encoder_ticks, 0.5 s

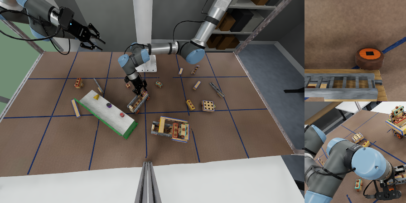R joints 49 -98 136 -28 131 44, 298 -253 425, 13 79 -60, 78 -45 -43, 41. L joints -22 -155 -75 -67 -82 53, 457 -15 111, 29 38 -88, -79 61 -1, 63. Camera 857 1 809, -41 7 -91, 6 100 5
2609,928,3594,1727,3536,2548,41,1801,283,1197,1283,1118,2655,63

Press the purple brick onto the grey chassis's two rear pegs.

2609,928,3594,1727,3536,2548,41,1802,284,1205,1275,1119,2654,24
